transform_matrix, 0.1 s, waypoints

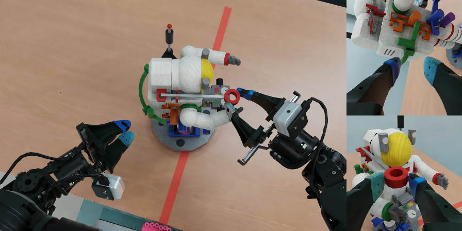R 319 -78 280, 41 91 2, 91 -41 0, 28. L 223 102 224, 80 -57 -16, -31 -17 -94, 27. Camera 60 -38 912, 30 9 -95, 28 -96 0
right matrix: -0.007 0.910 0.414 0.319 -0.023 -0.414 0.910 -0.078 1.000 -0.003 0.024 0.280; gripper: 0.028
left matrix: -0.506 -0.310 0.805 0.223 -0.803 -0.170 -0.571 0.102 0.314 -0.935 -0.163 0.224; gripper: 0.027

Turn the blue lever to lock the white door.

right matrix: -0.006 0.912 0.411 0.319 -0.018 -0.411 0.912 -0.078 1.000 -0.002 0.019 0.280; gripper: 0.000
left matrix: -0.555 -0.107 0.825 0.227 -0.832 0.062 -0.552 0.047 0.007 -0.992 -0.123 0.184
